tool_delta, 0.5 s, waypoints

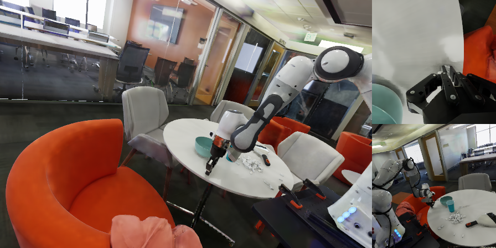R 289 544 819, 1 100 0, -49 0 -87, 13. Camera 558, 11 37 92, 96 -30 0

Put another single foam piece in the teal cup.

R511432412500500500487
